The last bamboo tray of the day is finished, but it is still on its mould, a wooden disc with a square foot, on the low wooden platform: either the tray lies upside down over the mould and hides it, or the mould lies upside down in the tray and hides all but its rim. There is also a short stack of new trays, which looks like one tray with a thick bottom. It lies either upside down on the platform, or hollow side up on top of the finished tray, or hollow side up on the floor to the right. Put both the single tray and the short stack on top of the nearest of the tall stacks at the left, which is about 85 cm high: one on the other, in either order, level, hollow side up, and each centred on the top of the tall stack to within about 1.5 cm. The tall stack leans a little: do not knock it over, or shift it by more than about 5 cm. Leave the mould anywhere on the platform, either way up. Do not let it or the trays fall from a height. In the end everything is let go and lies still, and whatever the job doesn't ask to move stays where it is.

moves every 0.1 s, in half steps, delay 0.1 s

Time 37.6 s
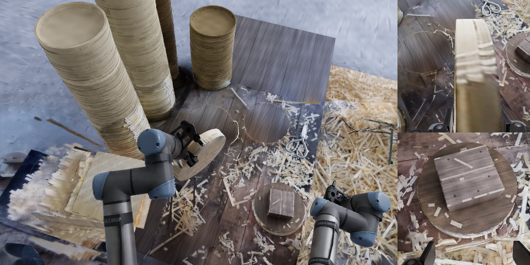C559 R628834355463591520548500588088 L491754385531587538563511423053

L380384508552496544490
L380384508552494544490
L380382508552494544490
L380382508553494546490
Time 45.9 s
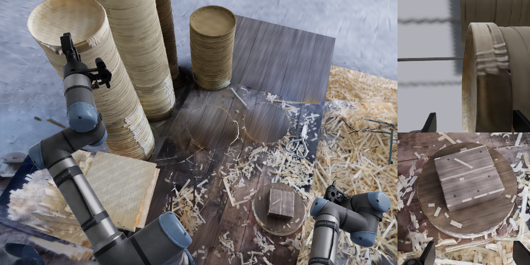C559 R628834355463591520548500588088 L397674442470500595500600500088

L492472526
L491482530
L490488535
L488492540
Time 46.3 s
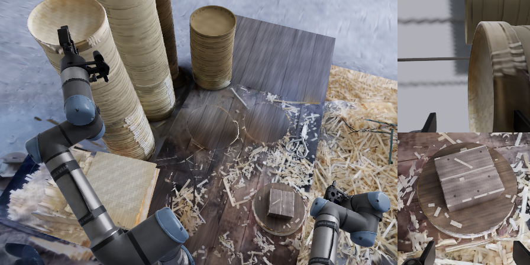C559 R628834355463591520548500588088 L396670445470500595500600500088

L489496537
L487496538
L488496540
L487496542
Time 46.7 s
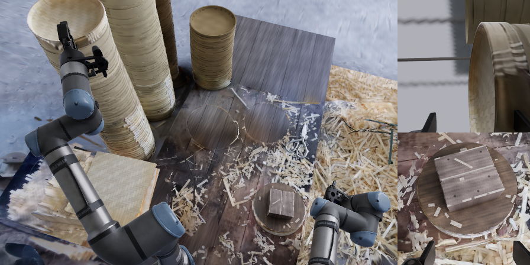C559 R628834355463591520548500588088 L395670450470500595500600500088

L489498537
L492498528
L495498518
L499498509
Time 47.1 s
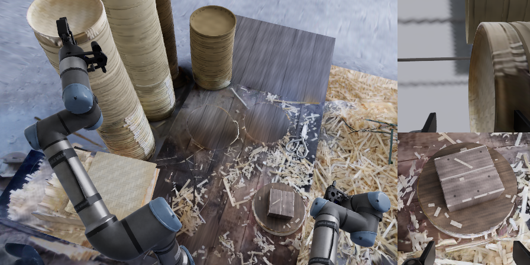C559 R628834355463591520548500588088 L393670454470500595500600500088

L499496504
L520472479
L541448453
L561426429
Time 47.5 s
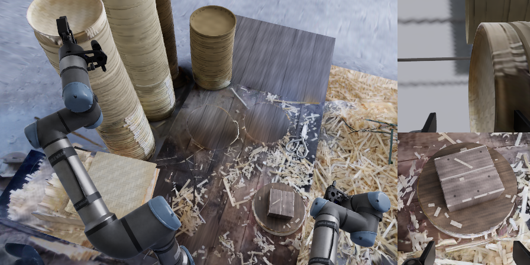C559 R628834355463591520548500588088 L393669455470500595500600499088

L576408412
L584400403
L587398400
L588396397
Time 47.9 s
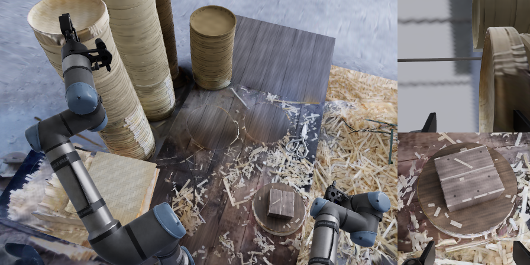C559 R628834355463591520548500588088 L401660446470501595500600499088

L588396397
L569420421
L547444445
L529466465
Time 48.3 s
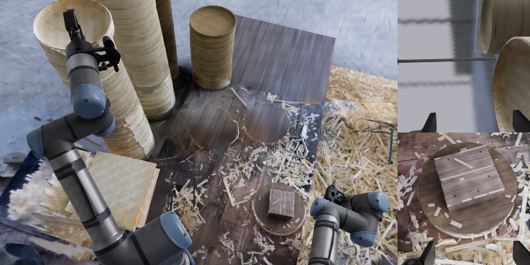C559 R628834355463591520548500588088 L411648435470500595500600500088

L515482480
L509490489
L506494492
L503496495
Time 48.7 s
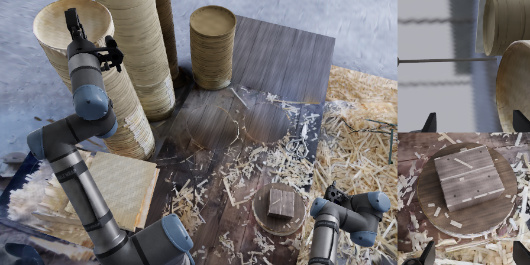C559 R628834355463591520548500588088 L413646432470500595500600500088

L501498497
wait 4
L496506506500498500500
L490524516500492500500
L483548531500482500500
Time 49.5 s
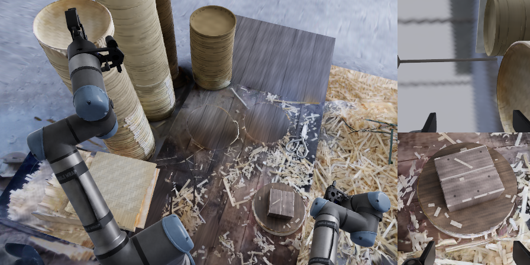C559 R628834355463591520548500588088 L414645431469500595500600500088

L480576547499474498500
L480602555499466498500
L484618554499462498500
L492622547500460500500
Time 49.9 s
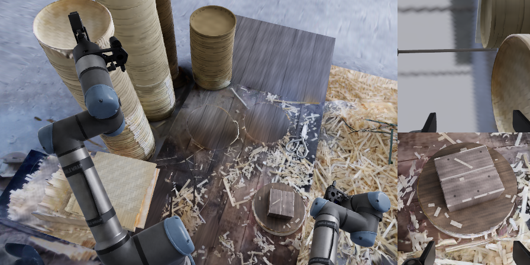C559 R628834355463591520548500588088 L412652436461500592500600500088

L501616535500464500500
L506594525500470500500
L505566515500480500500
L505540509500488500500
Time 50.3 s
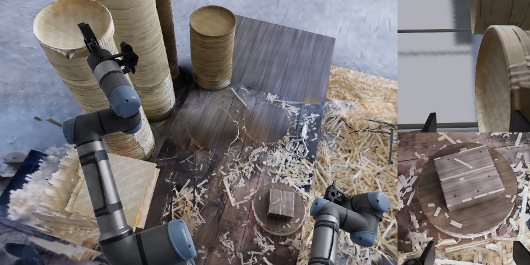C559 R628834355463591520548500588088 L411665440447500585500600500088

L502524506500494500500
L501514504
L501508504
L499506504
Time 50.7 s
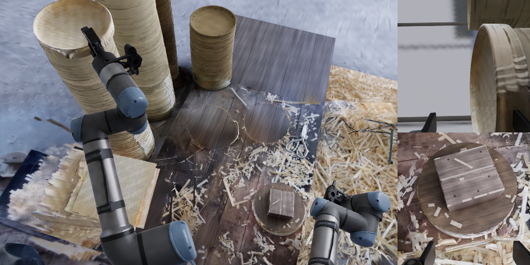C559 R628834355463591520548500588088 L412669441444499583500600501088

L499504504
L499504503
hold
hold
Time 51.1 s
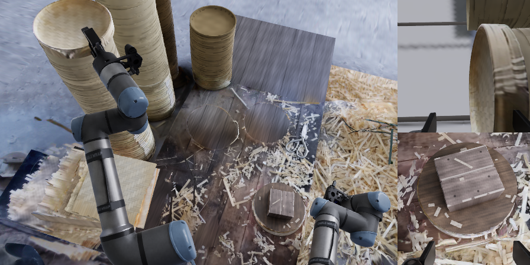C559 R628834355463591520548500588088 L412669441444500583500600500088

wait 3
L494498508
L487498519
L480498530
L480496530
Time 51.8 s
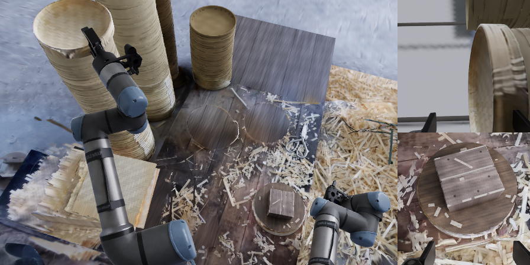C559 R628834355463591520548500588088 L411670442444500583500600500088

L477498533
L476498535
L476500535
L478500535
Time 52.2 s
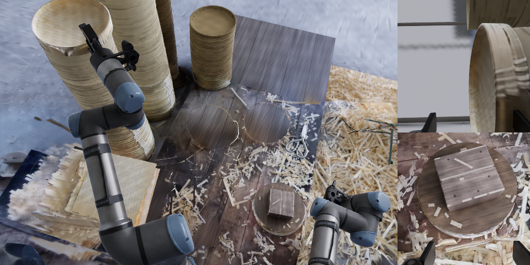C559 R628834355463591520548500588088 L408670446444500583500600500088

L477500533
L478500530
L482500527
L483500525
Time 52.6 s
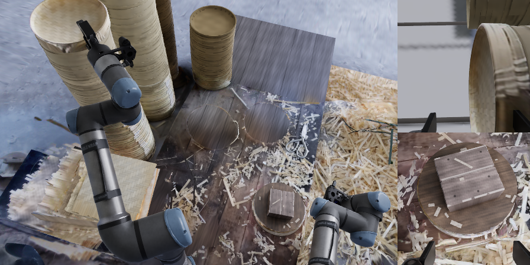C559 R628834355463591520548500588088 L406670450444500583500600500088

L485498524
L486498521
L487498519
L489500516
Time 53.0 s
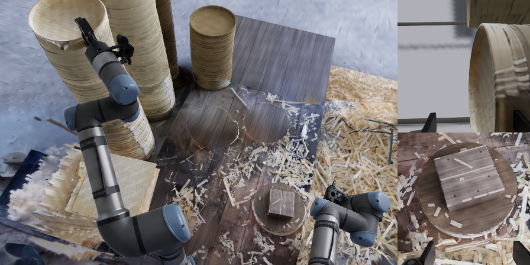C559 R628834355463591520548500588088 L404670453444500583500600500088

L490500514
L492500513
L491500511
L491500511
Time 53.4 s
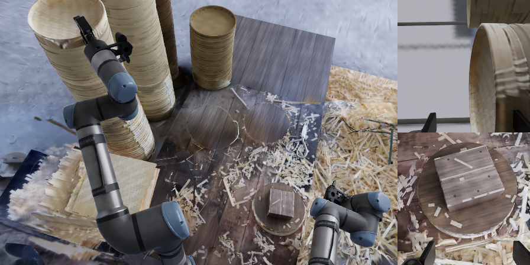C559 R628834355463591520548500588088 L403670455444500583500600500088

L493500511
L493500511
L494500508
L494500508
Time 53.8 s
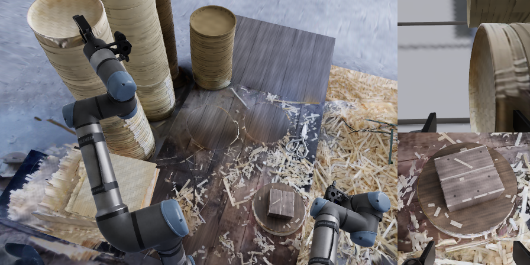C559 R628834355463591520548500588088 L402670456444500583500600500088

L494500508
L494500508
L494500508
L494500508
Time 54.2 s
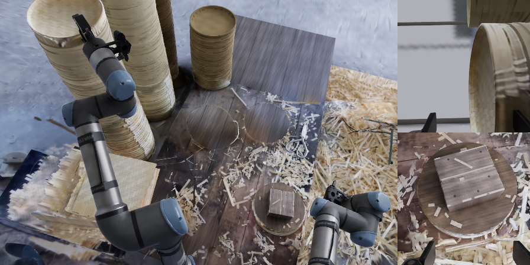C559 R628834355463591520548500588088 L401670457444500583500600500088

L494500508
L496498508
L496498508
L496498508
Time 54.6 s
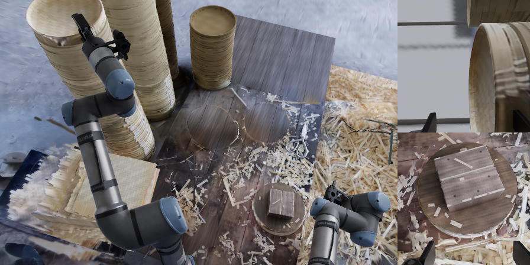C559 R628834355463591520548500588088 L401670458444500583500600500088

L496500506
L497500503
hold
hold
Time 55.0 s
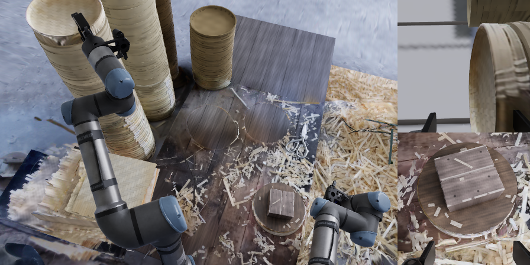C559 R628834355463591520548500588088 L400670458444500583500600500088

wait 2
L520468470499504498500
L541438440500508500500
L563408410500512500500
L578386386500516500500
L564408407500512500500
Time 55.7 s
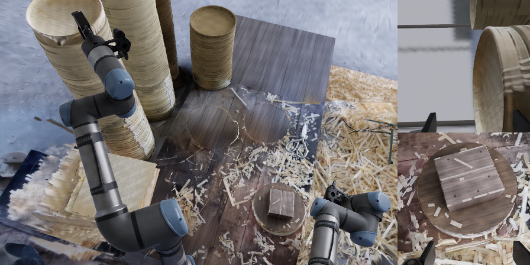C559 R628834355463591520548500588088 L404664453446500584500600500088

L567404402500514500500
L569400397500514500500
L555420419500512500500
L541440438500508500500
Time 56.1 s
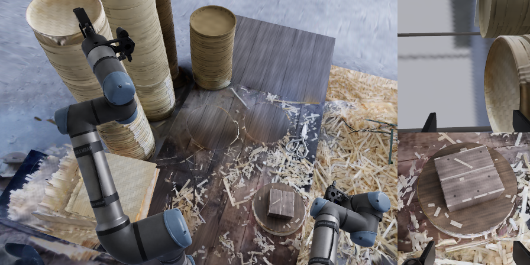C559 R628834355463591520548500588088 L412653442451500587500600500088

L524464463
L512480479
L506488487
L504492492
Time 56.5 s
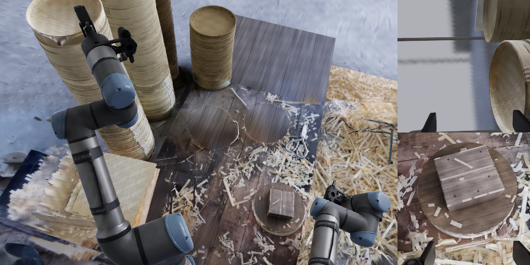C559 R628834355463591520548500588088 L415647436453501589500600499088

L503496495
L501498497
hold
hold
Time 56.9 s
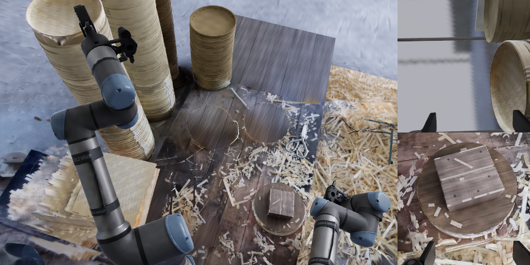C559 R628834355463591520548500588088 L416646435454500589500600500088

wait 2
L502508508499502498500
L514528525500506494500
L534558552497514484500
L561596583496522474500
L591638615491530461500
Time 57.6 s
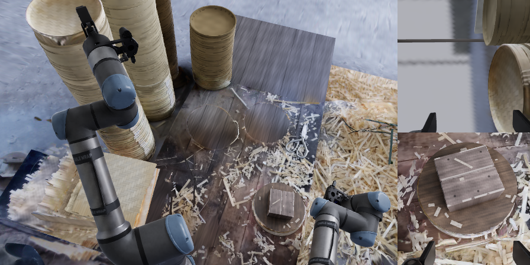C559 R628834355463591520548500588088 L417649438456502590503600500088

L624684640486538450500
L605654615488532458500
L633686623483536449500
L665722625477540438500
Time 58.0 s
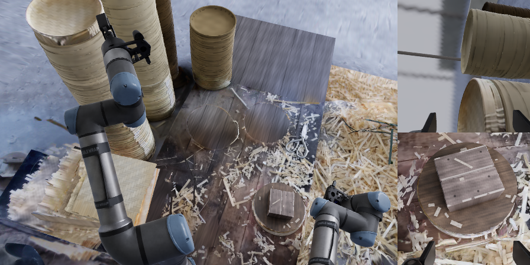C559 R628834355463591520548500588088 L429667452469512594519598494088

L638684600481532447500
L676728600473538437500
L635672571478528452500
L679720570469532439500
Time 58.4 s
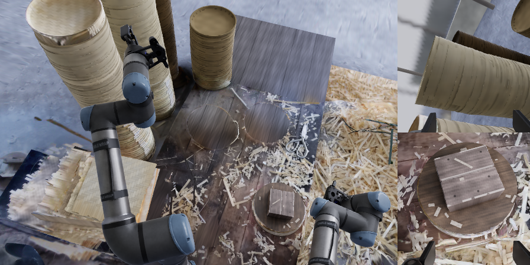C559 R628834355463591520548500588088 L447691465488525596540590482088

L640670549474524454500
L691726543463530438500
L650676528472522452500
L701732516458526436500
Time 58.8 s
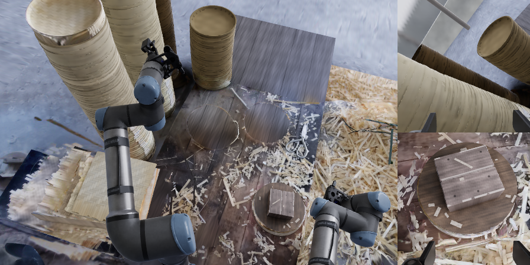C559 R628834355463591520548500588088 L466714472506537593555576466088

L657680505467520452500
L708734484452524436500
L663682482461518452500
L712732453444520438500
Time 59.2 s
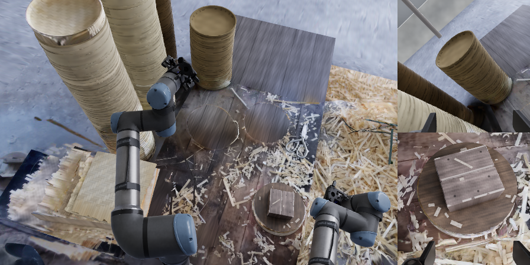C559 R628834355463591520548500588088 L488738473525547585567555450088

L663680459455516454500
L708726423438518440500
L660674435451512455500
L699716395435514443500
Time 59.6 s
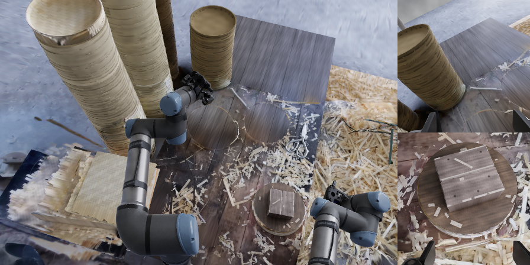C559 R628834355463591520548500588088 L510763468543555572572527436088

L652666412448510458500
L688702369431512449500
L642654394446508463500
L671686349429508456500
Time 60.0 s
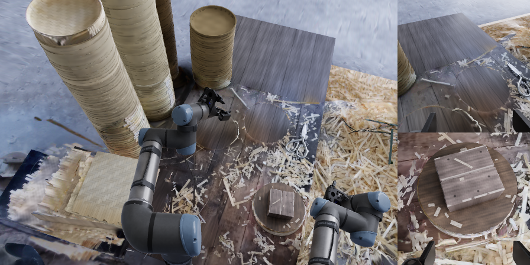C559 R628834355463591520548500588088 L531785456558560555571496430088

L629640380443506468500
L652668336426506461500
L615626370443504473500
L633648328428504467500
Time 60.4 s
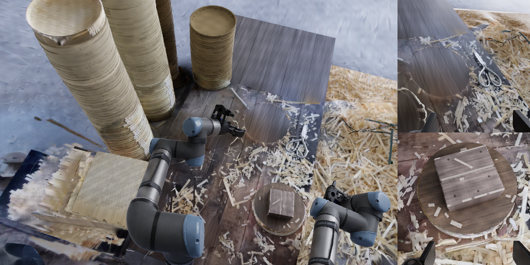C559 R628834355463591520548500588088 L549804440569562537566467433088

L640658292415504467500
L613628326430504473500
L613630301422504473500
L604624291419502476500
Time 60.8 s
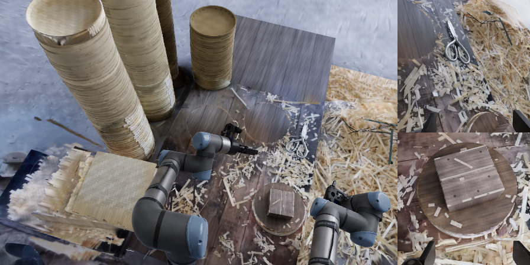C559 R628834355463591520548500588088 L564822419578561516559440446088

L580594333436502483500
L573590324432502486500
L564580330435502488500
L557574334436502492500
